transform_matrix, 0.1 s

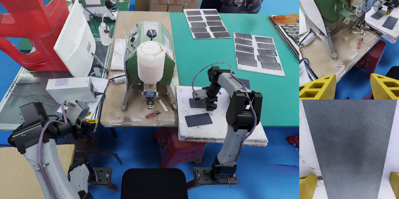R 396 -327 64, -1 -1 -100, 100 -1 -1, 88. L 169 251 305, 61 -62 -50, -71 -71 1, 43. Camera -115 40 868, 55 -3 -84, -1 -100 2
right matrix: 0.011 1.000 -0.006 0.396 1.000 -0.011 -0.005 -0.327 -0.005 -0.006 -1.000 0.064; gripper: 0.088
left matrix: 0.357 -0.709 0.608 0.169 -0.352 -0.705 -0.615 0.251 0.865 0.006 -0.501 0.305; gripper: 0.043

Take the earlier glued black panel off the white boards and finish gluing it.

right gripper: 0.063
left matrix: 0.355 -0.710 0.609 0.169 -0.353 -0.705 -0.616 0.250 0.866 0.004 -0.500 0.306; gripper: 0.042
